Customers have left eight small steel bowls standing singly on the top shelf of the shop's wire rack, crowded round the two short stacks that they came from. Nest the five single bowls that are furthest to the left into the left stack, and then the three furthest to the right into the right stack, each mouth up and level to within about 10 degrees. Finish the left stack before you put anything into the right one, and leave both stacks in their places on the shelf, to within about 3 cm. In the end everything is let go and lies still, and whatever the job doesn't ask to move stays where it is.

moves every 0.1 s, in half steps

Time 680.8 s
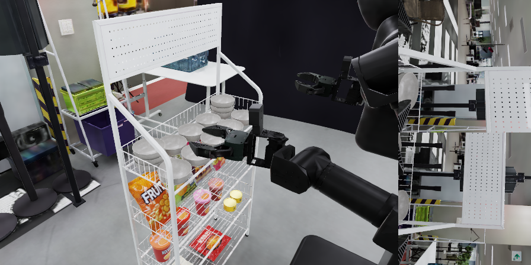C530 R594592527414493551551495586089e710583438 L492604430409503541541503591090e612599343

L500520513496504498486
L499540526492508496486
L498566544479522488475e439496475
L498582554469534481481e414490464
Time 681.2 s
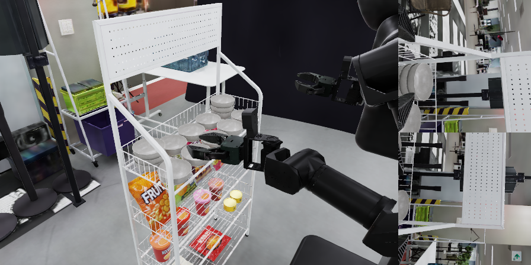C530 R594592527414493551551495586089e710583438 L492615437415514550552510585071e604598340

L495572551463538480474
L495562544462538479481
L493548538463540480474
L492544536463540480481
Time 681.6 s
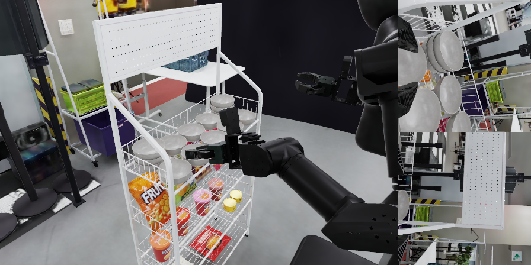C530 R594592527414493551551495586089e710583438 L492629446437544564576519562043e583595337

L492550536461538481488
L494554539461540481495
L495552536470532483500
L491546532476524488500
